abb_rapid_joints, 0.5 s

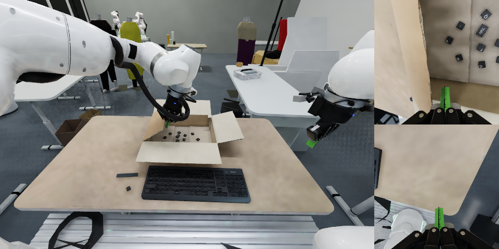R joints -1 -44 -9 -148 -6 104 -24, 314 -474 214, 0 0 -100, 34 -94 0, 0. L joints -22 20 -23 -93 21 97 -45, 488 67 154, 1 31 -95, -2 -95 -31, 0. Camera -53 -23 574, 79 -1 -61, 0 -100 2
T_ROB_R: MoveAbsJ [-1.2,-43.9,-8.9,-148.5,-6.2,104.1,-23.8], vmax, fine, tool0;
T_ROB_R: g_MoveTo 0.0;
T_ROB_L: MoveAbsJ [-21.5,19.5,-23.0,-92.8,21.0,97.0,-45.4], vmax, fine, tool0;
T_ROB_L: g_MoveTo 0.2;

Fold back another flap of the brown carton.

T_ROB_R: g_MoveTo 0.4;
T_ROB_L: MoveAbsJ [-16.1,8.7,-20.8,-100.5,17.2,97.3,-36.9], vmax, fine, tool0;
T_ROB_L: g_MoveTo 0.0;
